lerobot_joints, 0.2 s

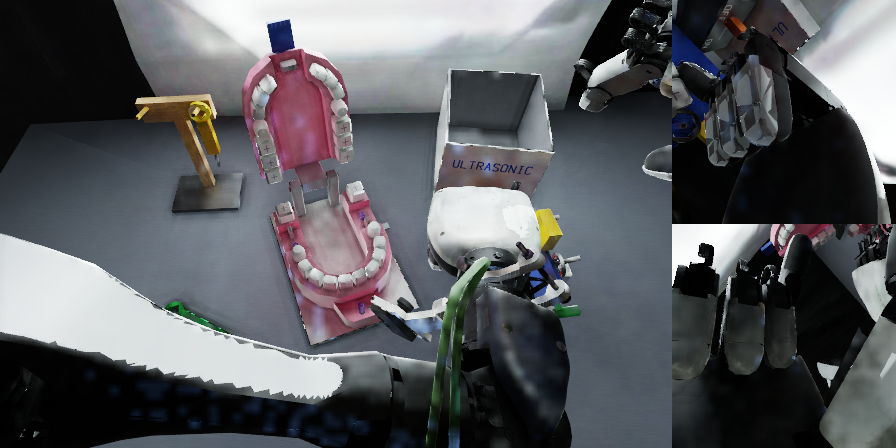R joints -26 -31 50 -41 30 -48, 451 -198 235, 15 42 -90, -63 -66 -41, 54, tips 38 112 71, 39 33 79, 25 72 4, 39 72 -9, 54 69 -26. L joints 30 -108 64 -75 -78 129, 408 -118 69, 15 -70 -70, 97 -4 25, 19, tips 31 -91 68, 31 -48 68, 17 -69 6, 32 -69 -7, 46 -70 -20. Camera 180 42 485, 59 3 -81, -1 -100 -5
{"right_j1.pos": -26.0, "right_j2.pos": -30.8, "right_j3.pos": 50.1, "right_j4.pos": -40.6, "right_j5.pos": 29.9, "right_j6.pos": -48.4, "right_grip.pos": 54, "right_thumb_x.pos": 37.6, "right_thumb_y.pos": 111.5, "right_thumb_z.pos": 70.8, "right_index_x.pos": 39.4, "right_index_y.pos": 33.4, "right_index_z.pos": 79.2, "right_middle_x.pos": 25.2, "right_middle_y.pos": 72.4, "right_middle_z.pos": 4.2, "right_ring_x.pos": 39.5, "right_ring_y.pos": 72.3, "right_ring_z.pos": -8.6, "right_little_x.pos": 54.4, "right_little_y.pos": 68.8, "right_little_z.pos": -25.8, "left_j1.pos": 30.0, "left_j2.pos": -107.5, "left_j3.pos": 63.5, "left_j4.pos": -74.9, "left_j5.pos": -78.5, "left_j6.pos": 128.6, "left_grip.pos": 20, "left_thumb_x.pos": 31.2, "left_thumb_y.pos": -91.2, "left_thumb_z.pos": 67.7, "left_index_x.pos": 31.0, "left_index_y.pos": -47.6, "left_index_z.pos": 68.2, "left_middle_x.pos": 17.4, "left_middle_y.pos": -68.8, "left_middle_z.pos": 5.9, "left_ring_x.pos": 31.5, "left_ring_y.pos": -69.0, "left_ring_z.pos": -7.5, "left_little_x.pos": 45.9, "left_little_y.pos": -69.7, "left_little_z.pos": -20.3}

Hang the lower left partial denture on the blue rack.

{"right_j1.pos": -26.0, "right_j2.pos": -30.8, "right_j3.pos": 50.1, "right_j4.pos": -40.6, "right_j5.pos": 29.9, "right_j6.pos": -48.4, "right_grip.pos": 59, "right_thumb_x.pos": 37.7, "right_thumb_y.pos": 111.2, "right_thumb_z.pos": 70.8, "right_index_x.pos": 39.5, "right_index_y.pos": 34.0, "right_index_z.pos": 79.0, "right_middle_x.pos": 25.2, "right_middle_y.pos": 72.4, "right_middle_z.pos": 4.2, "right_ring_x.pos": 39.5, "right_ring_y.pos": 72.3, "right_ring_z.pos": -8.6, "right_little_x.pos": 54.4, "right_little_y.pos": 68.8, "right_little_z.pos": -25.7, "left_j1.pos": 30.4, "left_j2.pos": -108.9, "left_j3.pos": 65.1, "left_j4.pos": -74.8, "left_j5.pos": -78.3, "left_j6.pos": 128.2, "left_grip.pos": 0, "left_thumb_x.pos": 31.2, "left_thumb_y.pos": -91.3, "left_thumb_z.pos": 67.7, "left_index_x.pos": 31.0, "left_index_y.pos": -47.2, "left_index_z.pos": 68.4, "left_middle_x.pos": 17.4, "left_middle_y.pos": -68.8, "left_middle_z.pos": 5.9, "left_ring_x.pos": 31.5, "left_ring_y.pos": -69.0, "left_ring_z.pos": -7.5, "left_little_x.pos": 45.9, "left_little_y.pos": -69.7, "left_little_z.pos": -20.3}
